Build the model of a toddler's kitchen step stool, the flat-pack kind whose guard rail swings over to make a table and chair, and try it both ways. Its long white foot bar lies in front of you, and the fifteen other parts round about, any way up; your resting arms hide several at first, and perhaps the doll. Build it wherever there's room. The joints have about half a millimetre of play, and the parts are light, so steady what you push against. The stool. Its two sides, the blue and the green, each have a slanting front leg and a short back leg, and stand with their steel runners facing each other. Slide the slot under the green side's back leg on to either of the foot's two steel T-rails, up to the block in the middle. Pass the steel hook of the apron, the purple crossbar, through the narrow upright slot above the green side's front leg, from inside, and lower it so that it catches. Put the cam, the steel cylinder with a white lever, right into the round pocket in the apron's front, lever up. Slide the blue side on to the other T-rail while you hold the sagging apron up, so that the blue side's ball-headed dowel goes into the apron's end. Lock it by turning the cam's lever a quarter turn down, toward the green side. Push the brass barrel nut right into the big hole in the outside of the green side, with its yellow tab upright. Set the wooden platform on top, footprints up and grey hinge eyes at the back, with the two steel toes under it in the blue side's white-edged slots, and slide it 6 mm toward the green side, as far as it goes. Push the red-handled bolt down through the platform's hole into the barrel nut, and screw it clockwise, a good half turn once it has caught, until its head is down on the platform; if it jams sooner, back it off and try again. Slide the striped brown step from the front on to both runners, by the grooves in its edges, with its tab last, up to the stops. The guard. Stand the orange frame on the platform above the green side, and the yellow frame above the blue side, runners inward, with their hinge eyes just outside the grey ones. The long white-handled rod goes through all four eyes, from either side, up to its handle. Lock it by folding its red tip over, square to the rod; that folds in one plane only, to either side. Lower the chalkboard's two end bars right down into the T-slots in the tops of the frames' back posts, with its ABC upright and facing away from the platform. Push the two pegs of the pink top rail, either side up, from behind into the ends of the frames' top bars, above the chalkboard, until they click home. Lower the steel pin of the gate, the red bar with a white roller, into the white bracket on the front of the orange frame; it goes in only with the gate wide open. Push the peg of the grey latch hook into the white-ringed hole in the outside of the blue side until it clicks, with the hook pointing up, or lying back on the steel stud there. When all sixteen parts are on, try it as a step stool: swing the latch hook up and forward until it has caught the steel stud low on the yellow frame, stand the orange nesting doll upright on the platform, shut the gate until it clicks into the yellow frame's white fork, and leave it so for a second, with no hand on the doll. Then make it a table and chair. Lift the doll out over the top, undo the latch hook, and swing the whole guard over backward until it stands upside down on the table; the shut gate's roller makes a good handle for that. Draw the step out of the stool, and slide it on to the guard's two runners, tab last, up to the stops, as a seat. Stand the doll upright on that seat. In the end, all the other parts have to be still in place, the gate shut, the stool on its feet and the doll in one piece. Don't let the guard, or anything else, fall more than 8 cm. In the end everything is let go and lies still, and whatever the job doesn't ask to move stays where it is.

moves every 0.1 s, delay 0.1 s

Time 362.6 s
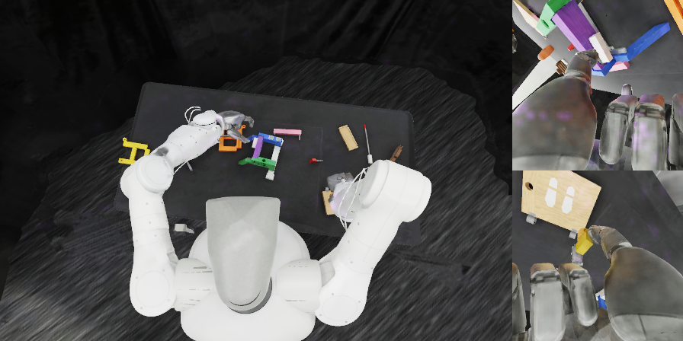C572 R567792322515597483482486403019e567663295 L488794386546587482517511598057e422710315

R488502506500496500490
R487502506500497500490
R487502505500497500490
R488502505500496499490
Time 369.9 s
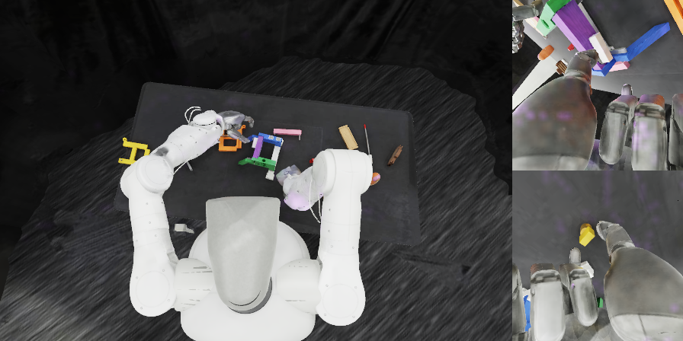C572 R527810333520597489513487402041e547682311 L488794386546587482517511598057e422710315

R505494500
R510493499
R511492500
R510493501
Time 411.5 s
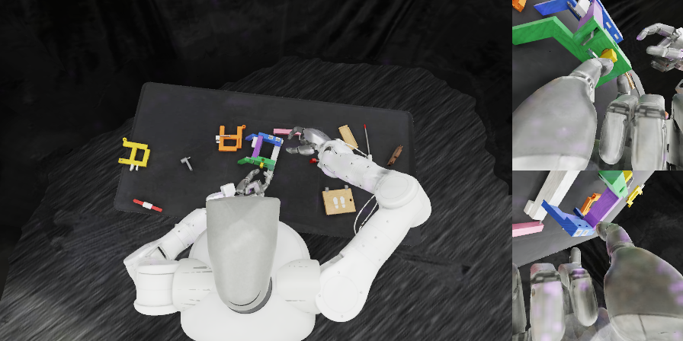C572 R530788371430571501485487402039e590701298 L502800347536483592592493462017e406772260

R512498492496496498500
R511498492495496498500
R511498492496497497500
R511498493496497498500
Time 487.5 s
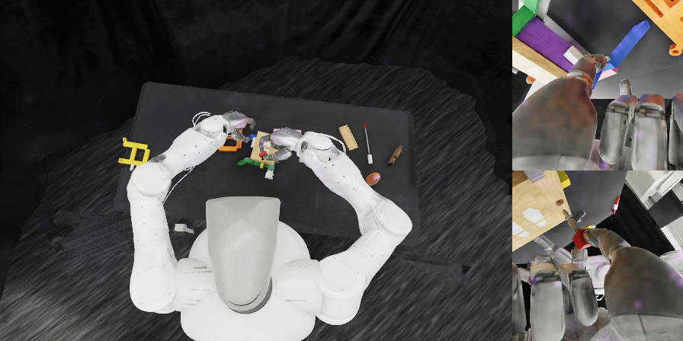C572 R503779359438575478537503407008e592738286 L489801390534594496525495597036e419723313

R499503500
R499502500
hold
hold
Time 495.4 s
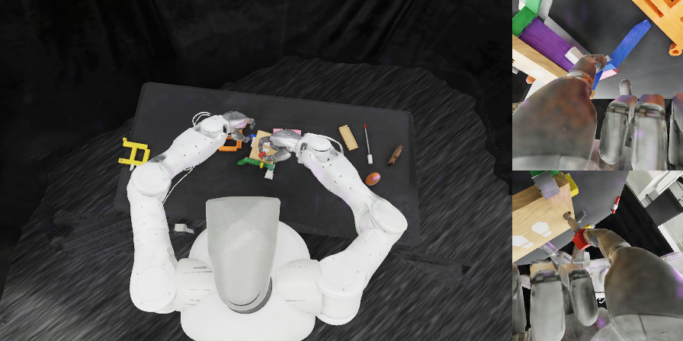C572 R502783359436573477538505407008e590740287 L489801390534594496525495597036e419723313

R502500500499494502495
R502500500500496501495
R502501499500498500495
R502501499
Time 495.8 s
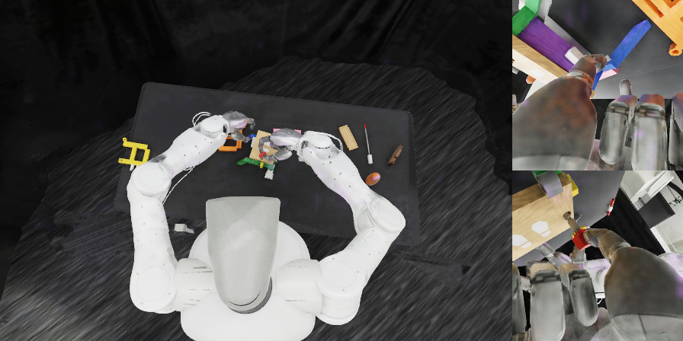C572 R503783359436572474542505410008e589740288 L489801390534594496525495597036e419723313

R502501499
R502502500
R501502500
R501502500
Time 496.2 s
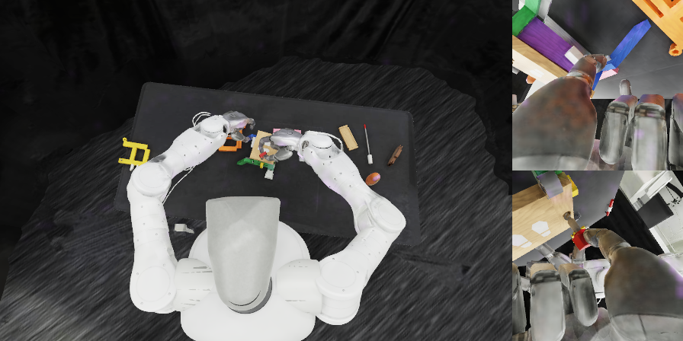C572 R503783359435572473543505410008e589740288 L489801390534594496525495597036e419723313

R501502500
R501502500
R501502500
hold
hold
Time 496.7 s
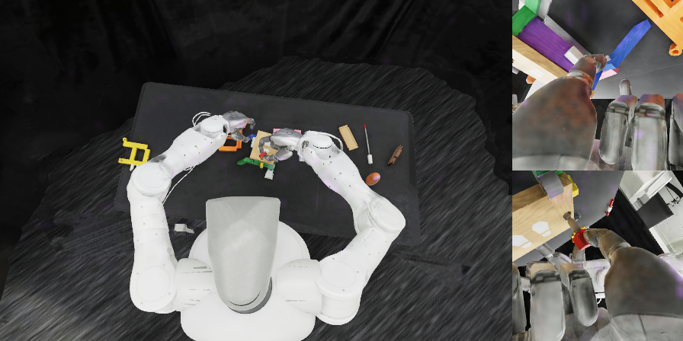C572 R503783359435572473543505410008e589740288 L489801390534594496525495597036e419723313

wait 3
R500501500
R500499500
R501499499
hold
R501500499
R501500498
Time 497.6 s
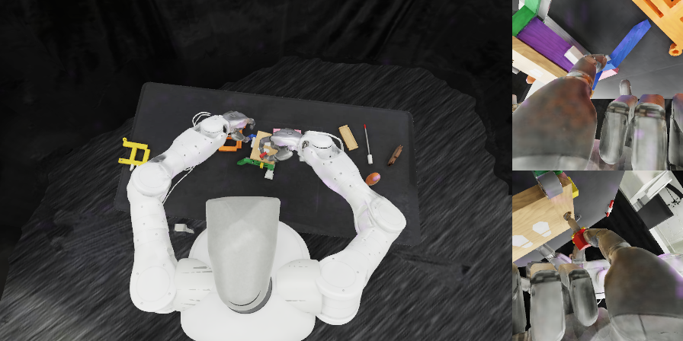C572 R504783359436572473543505410008e589740288 L489801390534594496525495597036e419723313

R501500498
R501500498
R500499500
R499499501
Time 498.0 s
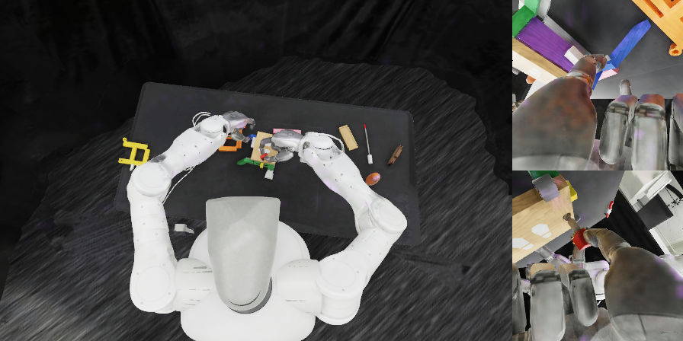C572 R504784358436572473543504410008e589740287 L489801390534594496525495597036e419723313

R498498501
R498498501
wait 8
R500500501
R499501501
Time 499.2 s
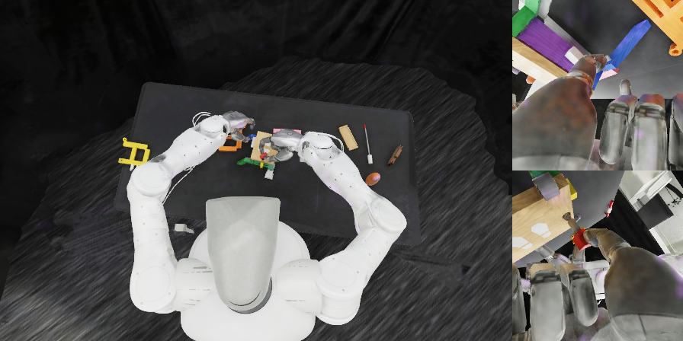C572 R504783359436572473543505410008e589740288 L489801390534594496525495597036e419723313

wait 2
R500502500
R500502500
R501502499
R501503500
R500503500
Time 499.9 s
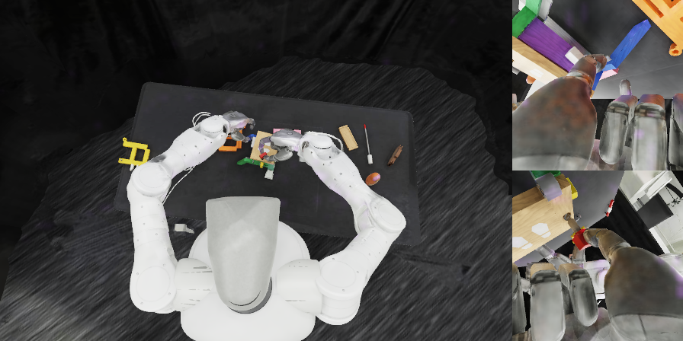C572 R503784359436572473543505410008e589740288 L489801390534594496525495597036e419723313

hold
R500502500
hold
hold
hold
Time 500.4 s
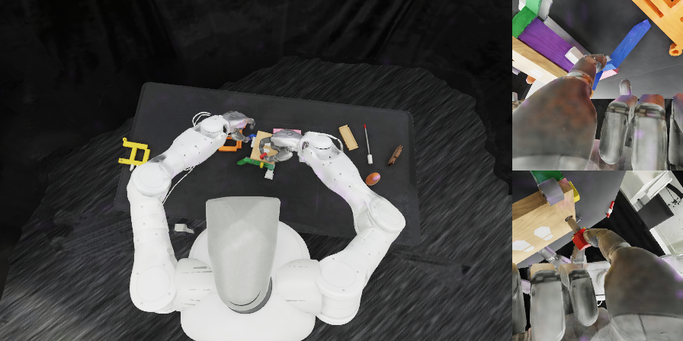C572 R503785359436572473543505410008e589740288 L489801390534594496525495597036e419723313

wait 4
R499501500
R500501500
R500502499
R501502499
R501503499
R501503500
R501503501
R501504501
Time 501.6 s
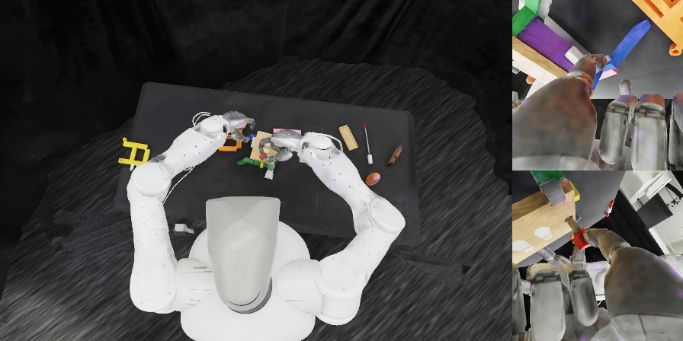C572 R503785359435571473543505410008e588740288 L489801390534594496525495597036e419723313

R500504500
R500505499
R501505499
R501505499
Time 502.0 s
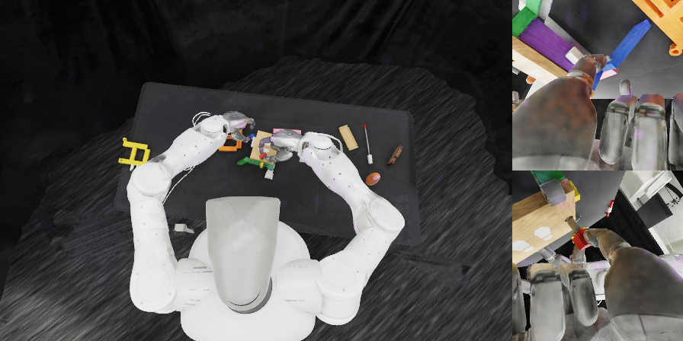C572 R503785359435571473543506410008e588740288 L489801390534594496525495597036e419723313

R501504500
R501504500
R501504499
R501504499
R501504500
R501504500
R501504499
R501503499
R501503500
R501503500
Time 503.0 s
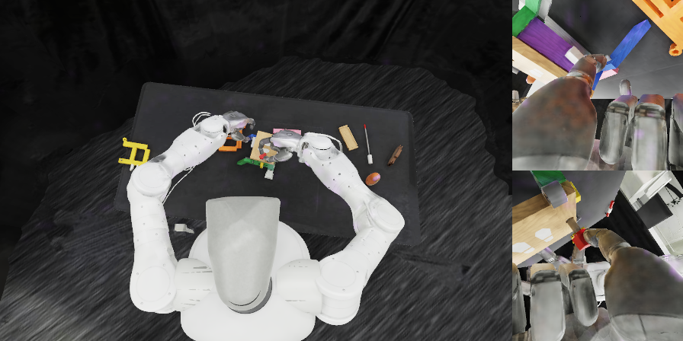C572 R503785359435571473543505410008e588740288 L489801390534594496525495597036e419723313

R501503500
R501503500
R501503500
R501503500
R501503500
R501503500
R501502500
hold
R501501500
R501499500
R501498500
R501499500
R501499500
hold
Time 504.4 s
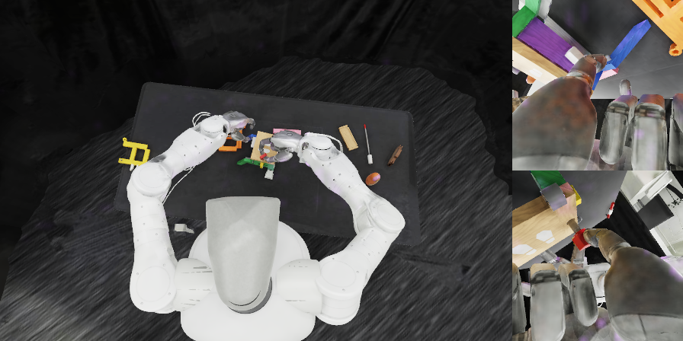C572 R504786358436572473543504410008e588740288 L489801390534594496525495597036e419723313

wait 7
R499501500
hold
R500502500
R500503500
R500503499
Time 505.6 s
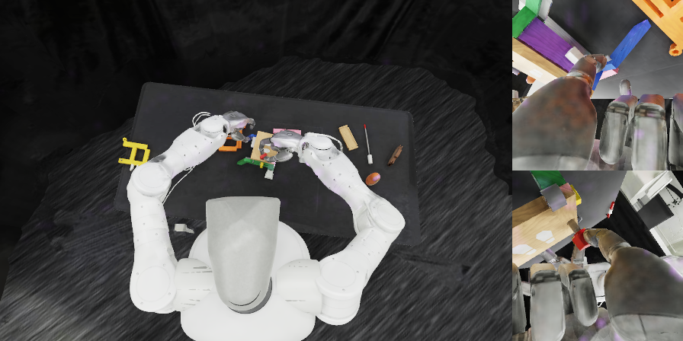C572 R504786359436572473543505410008e588740288 L489801390534594496525495597036e419723313

R500503500
R500504500
R500504500
R500504500
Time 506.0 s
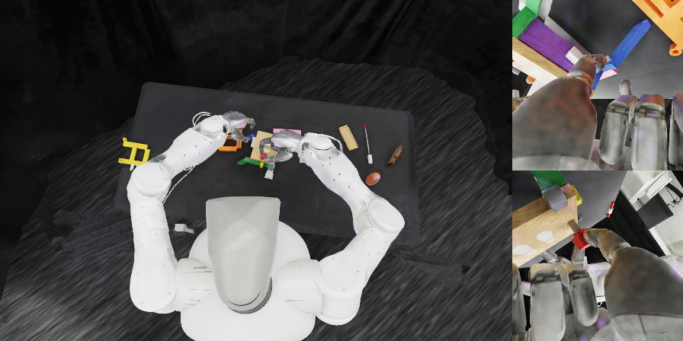C572 R504786359435571473543505410008e588741288 L489801390534594496525495597036e419723313

R500505499
R500504499
R500502499
hold
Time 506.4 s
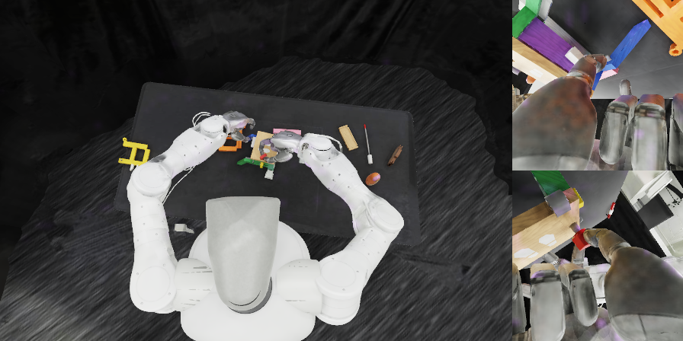C572 R504787358436572473543505410008e588741288 L489801390534594496525495597036e419723313

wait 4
R500501501
hold
R500501500
R499501500
hold
R499501499
R500501499
R501501500
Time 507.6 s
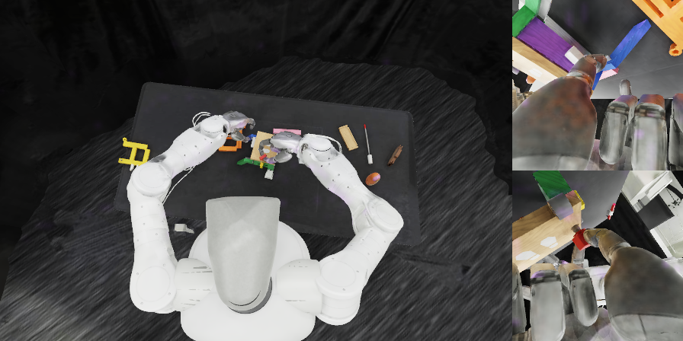C572 R503788358436572473543505410008e588741288 L489801390534594496525495597036e419723313

R501502501
R501502501
R500502500
hold
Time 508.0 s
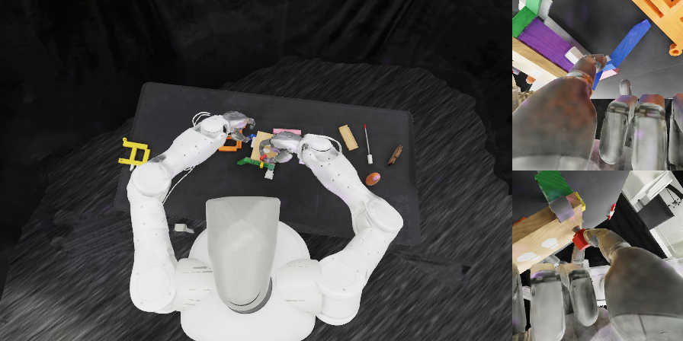C572 R504788358436572473543505410008e588741288 L489801390534594496525495597036e419723313

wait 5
R499500501
R499501501
hold
R499501500
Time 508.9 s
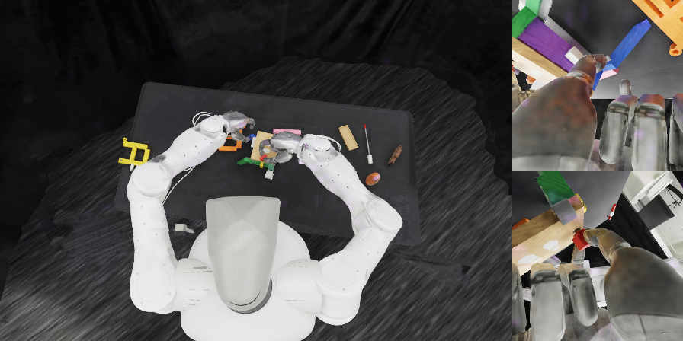C572 R503789359436572473543504410008e587742288 L489801390534594496525495597036e419723313

hold
R500501500
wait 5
L500503501498500500500
L501507501
L503509500498500500500
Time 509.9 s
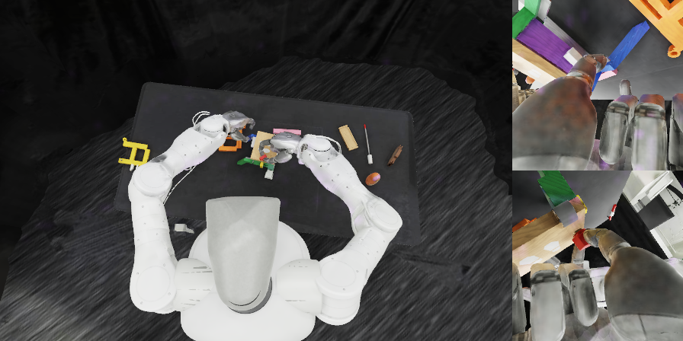C572 R503790359436572473543505410008e587742288 L489802390533594495525496597036e420723313

L502509500
L502508499
L502507499
L502506500
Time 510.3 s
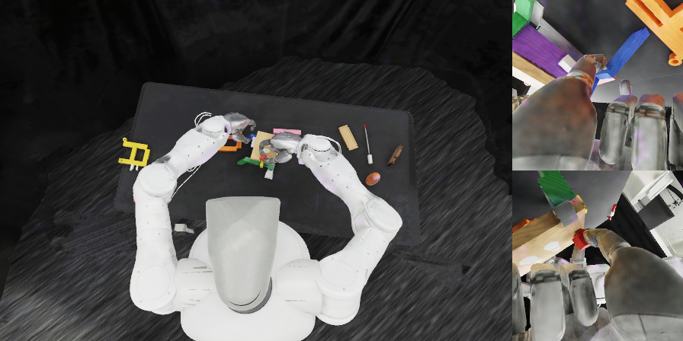C572 R503790359436572473543505410008e587742288 L490806390533594493525498597036e423726313

L502505500
L502505500
L501503500
L500503499
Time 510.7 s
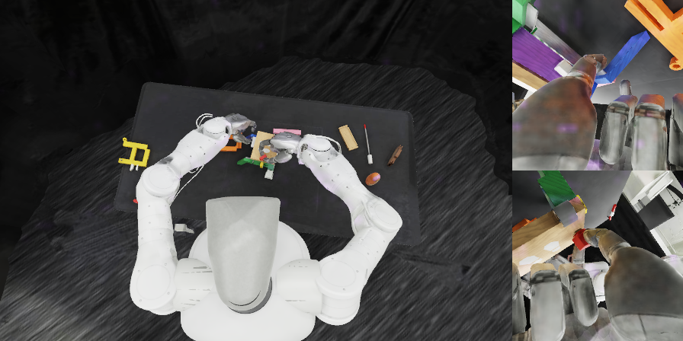C572 R503790359436572473543505410008e587742288 L490808390533594493525498597036e424727313

L500503500
L501504500
L502504500
L501504500
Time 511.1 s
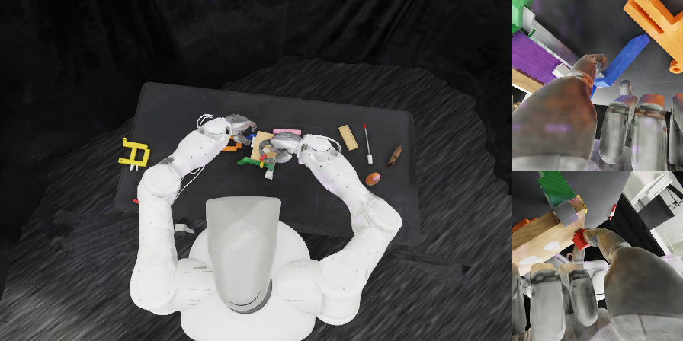C572 R503790359436572473543505410008e587742288 L491809390533594493525498597036e425728313

L501504500
L501504499
L501503499
L501502500500500501490
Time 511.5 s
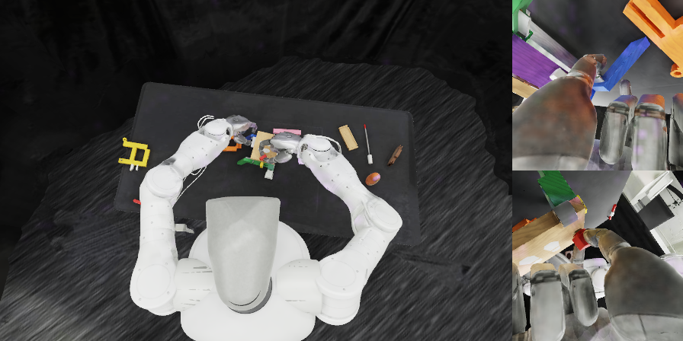C572 R503790359436572473543505410008e587742288 L491811390533594493525498597036e426729313

L503502500500500501490
L503502500500500500488
L502501500500500500493
L502500500500500500494
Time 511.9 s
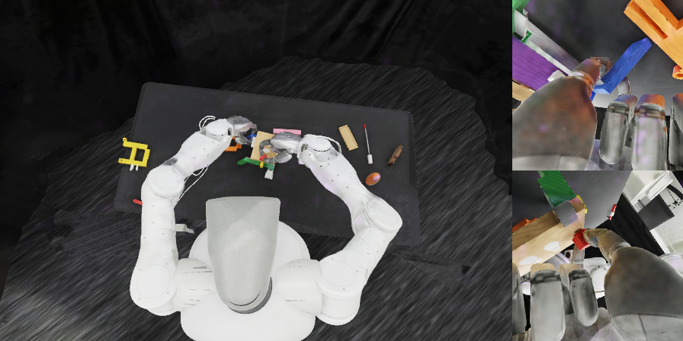C572 R503790359436572473543505410008e587742288 L492812389533594493525498597020e427730313

L502500500
L501500501500500500485
L500500501500500500486
L500500500500500500492
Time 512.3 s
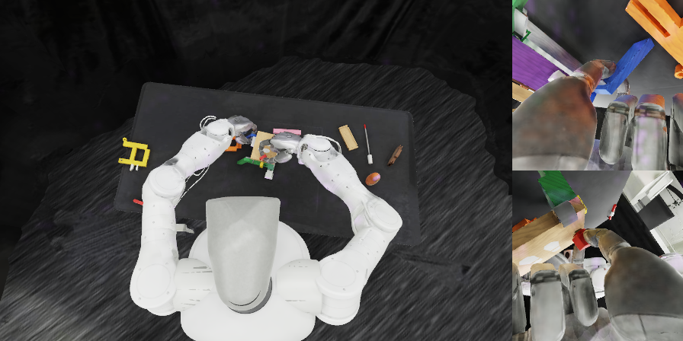C572 R503790359436572473543505410008e587742288 L492812390533594494525498597010e428730313

L500500499500500500492
L500500500500500500492
hold
hold
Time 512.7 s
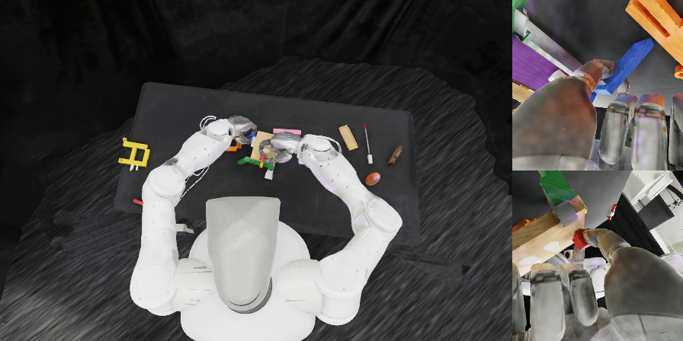C572 R503790359436572473543505410008e587742288 L492812390533594493525498597010e428730313

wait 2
R500500500499503500495
R500500500499506501495
R500500500500511501495
R500501500500515500495
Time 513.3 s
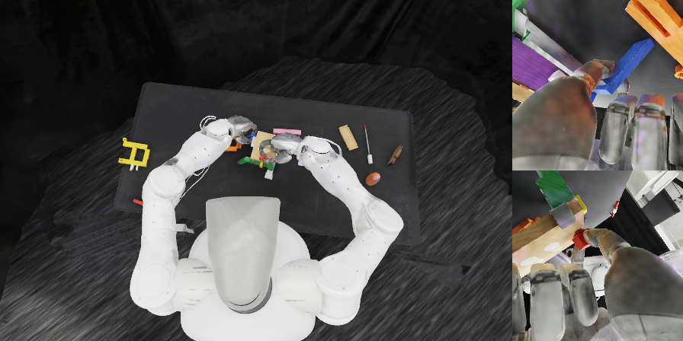C572 R503790359434571477537504407008e588742286 L492812390533594493525498597010e428730313

R501501500499515500495
R501500500499515501495
R501500500500516501495
R501500500500516501495
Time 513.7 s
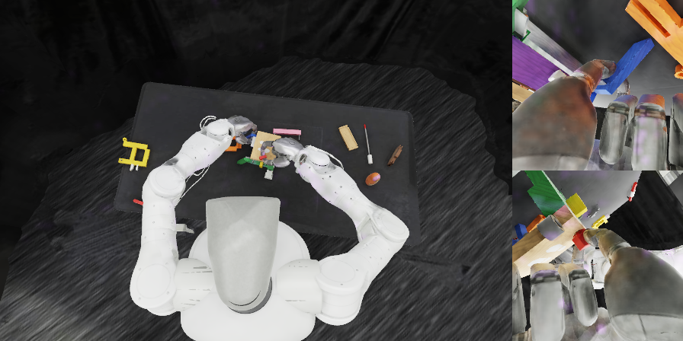C572 R503790358430571492515504401008e592744279 L492812390533594493525498597010e428730313

R501500499499516501495
R501500499499516500495
R500500500500515500495
R500500500500515501495
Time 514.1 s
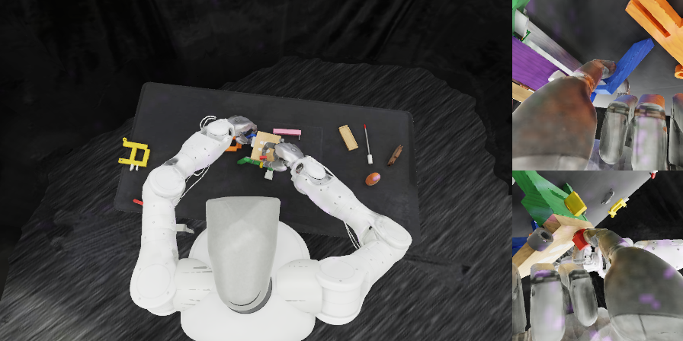C572 R503790358430570511488503401008e594746274 L492812390533594493525498597010e428730313

R500501500499516501495e500502497
R500501500499516501495e499503498
R501501500499515500495
R501501500500515500496
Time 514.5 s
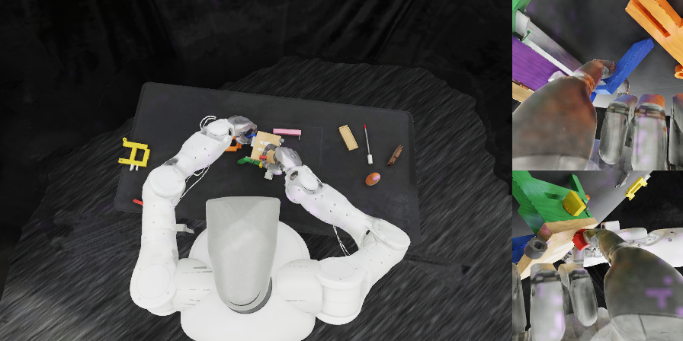C572 R503790358432569525468502405007e593749272 L492812390533594493525498597010e428730313

R501501500500512500496
R501501500499509500496
R501501500499505500496
R503502499499503501496
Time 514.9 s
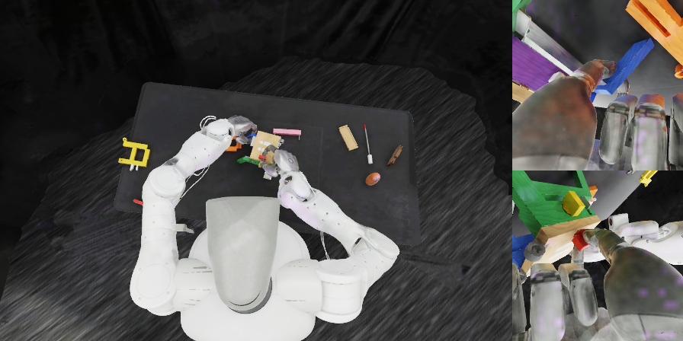C572 R503790358437569534455503411007e588757267 L492812390533594493525498597010e428730313

hold
hold
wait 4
R501501501500500500514
R501501501500500500509
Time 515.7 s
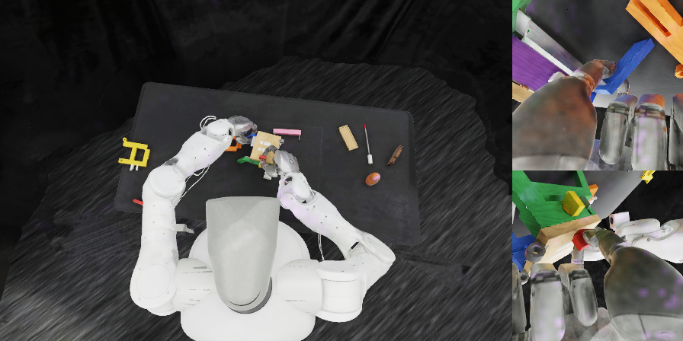C572 R503790358437569535454502411007e586760264 L493812390533594493525498597010e428730313

R501500500500500500505
hold
hold
hold
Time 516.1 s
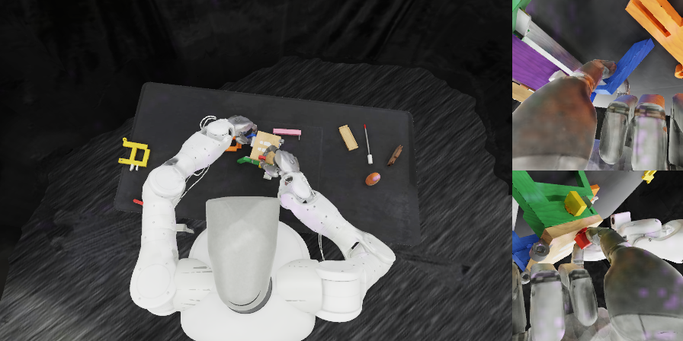C572 R503790358437569535453502412013e586760264 L492812390533594493525498597010e428730313

R501500499500500500518
R502500498500500500518
R503500498500500500510
R503500498e497506491
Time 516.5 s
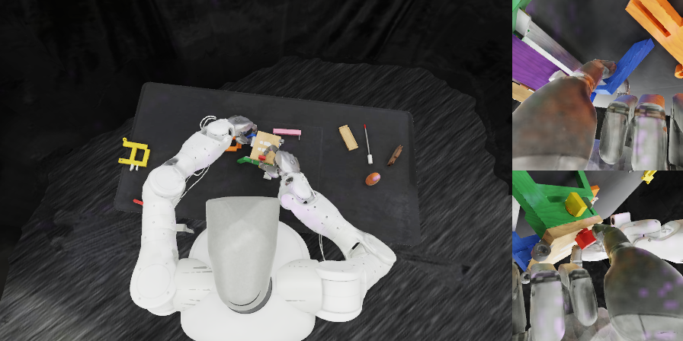C572 R504790358437569535453502412028e586760263 L492812390533594493525498597010e428730313

Re494508489
hold
hold
hold
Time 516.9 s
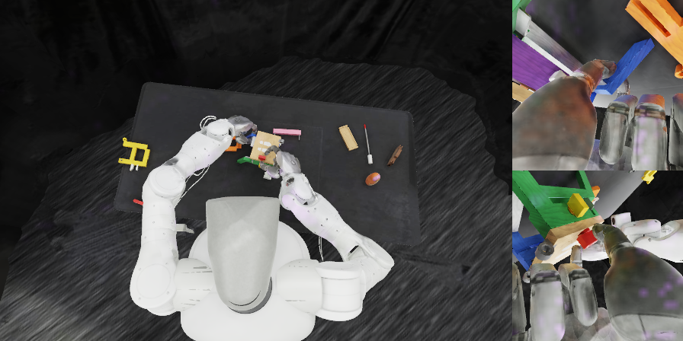C572 R505790357437569535453502412029e585761260 L492812390533594493525498597010e428730313

hold
R502497499
R504495498
R507493496
R509492495e502502488
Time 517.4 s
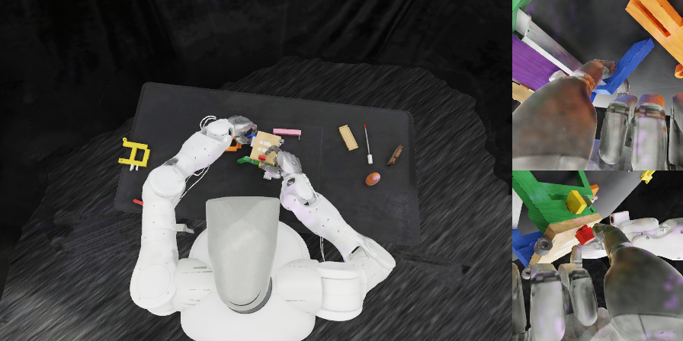C572 R506788356437569535454502411029e586761259 L492812390533594493525498597010e428730313

R510491496e501503486
R505494497
R506494497501497498500
R508492496501495497500
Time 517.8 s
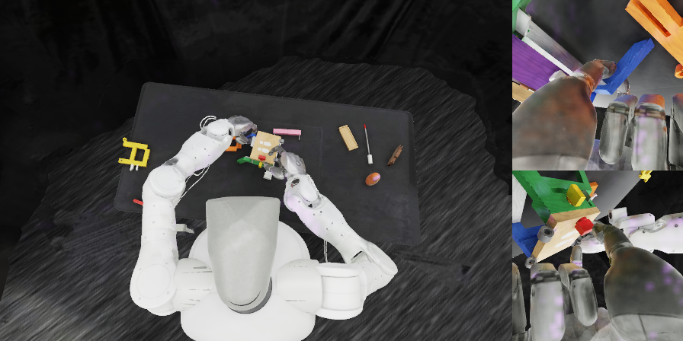C572 R509785355437569535454503411029e587761256 L492812390533594493525498597010e428730313

R506494498501497498500e500501493
R501497500502493495500e498502498
R498498500503488493500
R499497502504486491500
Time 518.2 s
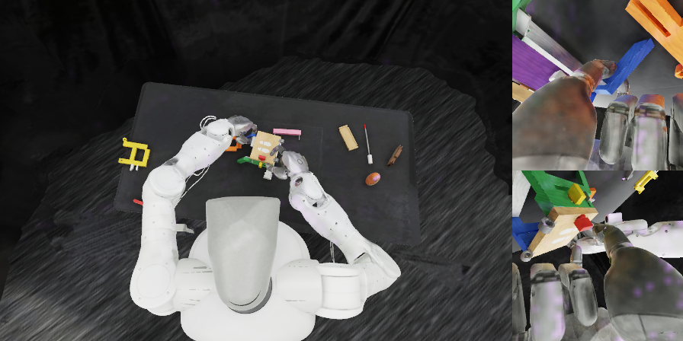C572 R510783354438573530464507407029e589759256 L492812390533594493525498597010e428730313

R499499502504486490500
R499499502504486490505
R498499502503486491505
R498498503504486491505
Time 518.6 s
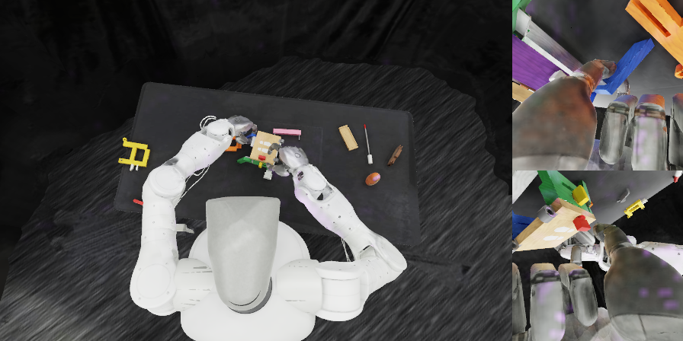C572 R509783355444580521486516402032e592755261 L492812390533594493525498597010e428730313

R498498502504485490500
R498499502504485490500
R498499502504486491500
R498499502504486491505
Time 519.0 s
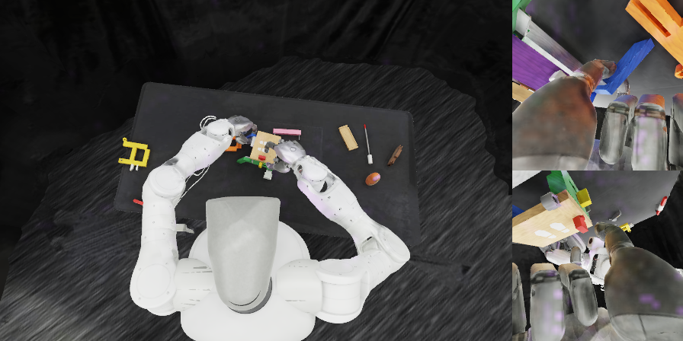C572 R508782355452586514511522403035e594751268 L492812390533594493525498597010e428730313

R498498502504485490505
R498498502504485490506
R498499503504486491500
R497499502504486491500
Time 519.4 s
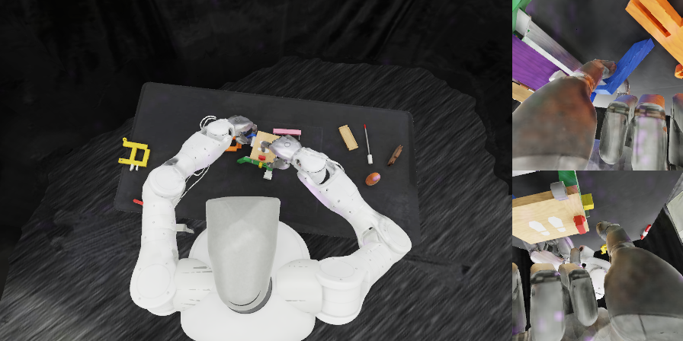C572 R507781356462592509535524409041e593747275 L492812390533594493525498597010e428730313

R497498502504486490500
R497498502504485490505
R497498502504485491505
R498498502503486491500e498478521
